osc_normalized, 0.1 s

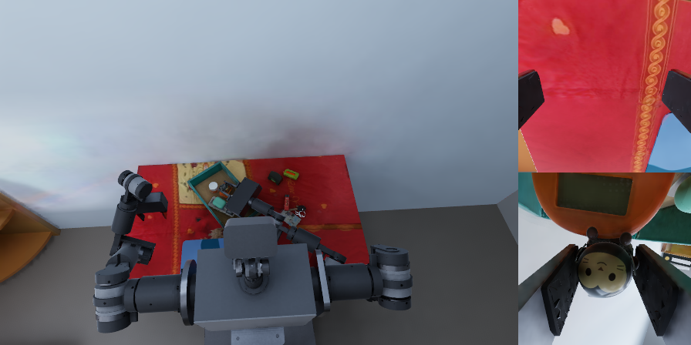R 497 121 86, 62 74 -26, -78 59 -20, 36. L 372 416 91, -2 0 -100, 3 -100 0, 86. Camera -168 -16 1268, 53 -2 -85, -6 -100 -2

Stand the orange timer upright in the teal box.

[0.001, 0.003, -0.002, 0.007, -0.006, 0.002, 1.00, 0.000, 0.000, 0.000, 0.000, 0.000, 0.000, -1.00]
